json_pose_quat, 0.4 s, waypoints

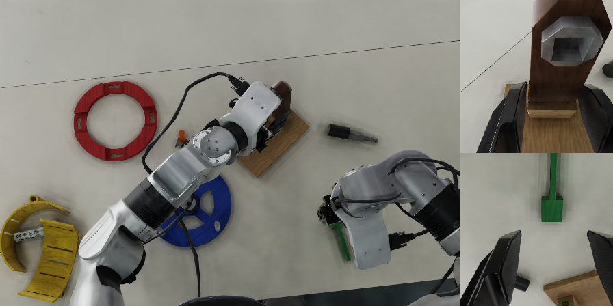R 212 -184 72, 0 -1 -100, -22 98 -1, 52. L 388 -96 68, 57 -64 -51, -75 -66 -1, 39. Camera 87 -5 919, 26 -2 -97, -6 -100 0
{"right": {"position": [0.212, -0.184, 0.072], "rotation": [0.000, 0.112, -0.994, 0.007], "gripper": 0.052}, "left": {"position": [0.388, -0.096, 0.068], "rotation": [0.198, 0.790, -0.360, 0.454], "gripper": 0.039}}

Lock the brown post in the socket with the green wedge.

{"right": {"position": [0.213, -0.184, 0.016], "rotation": [0.000, 0.112, -0.994, 0.000], "gripper": 0.053}, "left": {"position": [0.387, -0.095, 0.064], "rotation": [0.195, 0.795, -0.361, 0.447], "gripper": 0.000}}
